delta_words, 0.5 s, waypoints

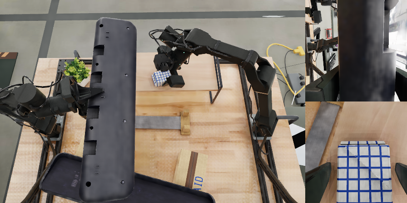R 35 844 490, -47 87 -14, -27 1 96, 74. L -156 633 303, 97 -4 22, -3 -100 -3, 55. Camera 1015, 0 91 41, 100 0 0

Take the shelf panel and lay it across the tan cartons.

R right 16 up 70 near 4 tipaway 3 ccw 6 tipleft 14 open 6 L right 0 tipaway 0 close 15
